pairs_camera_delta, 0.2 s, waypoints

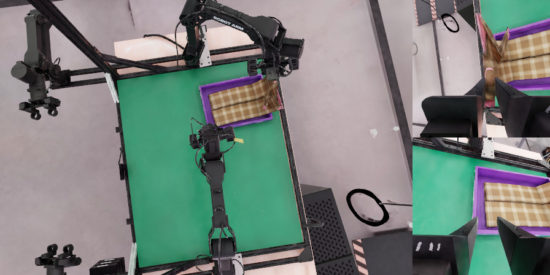R 24 -41 1117, 0 -63 77, 96 -21 -17, 28. L 260 -237 1025, 30 38 87, -95 8 30, 12. Camera 1214, -1 -12 -99

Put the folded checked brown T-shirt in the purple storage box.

R: position x=-3 y=+12 z=-10 rotation rx=-0.1 ry=+0.1 rz=+0.1 grip=+1 | L: position x=-14 y=+2 z=+0 rotation rx=-0.4 ry=+0.7 rz=-0.4 grip=-12
